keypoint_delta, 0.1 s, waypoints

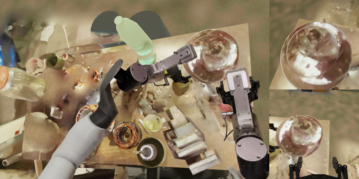R 0 718 184, -6 59 81, 100 0 7, 71. L -167 801 285, 42 84 33, 30 21 -93, 71. Camera 837, -39 88 25, 91 41 0

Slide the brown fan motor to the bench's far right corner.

L500487495502499500506497501
